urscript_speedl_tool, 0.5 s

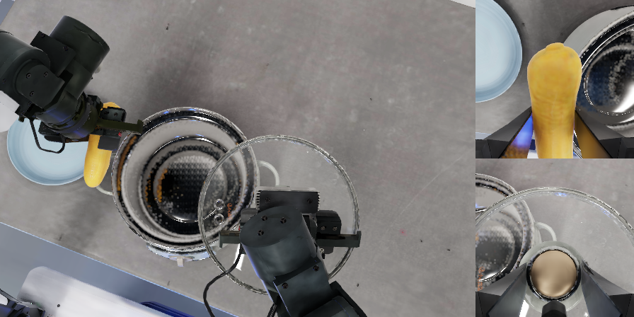R 61 577 82, 1 80 61, 100 1 -3, 45. L -210 618 196, 5 100 2, 99 -5 -16, 34. Camera 806, 0 97 26, 100 0 0

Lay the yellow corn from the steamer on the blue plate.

speedl(in_tool([0.034, -0.105, 0.025, 0.00, 0.00, -0.01]), a=5) # right
rq_move(255) # right
speedl(in_tool([0.029, -0.115, 0.006, 0.02, -0.01, -0.05]), a=5) # left
rq_move(255) # left
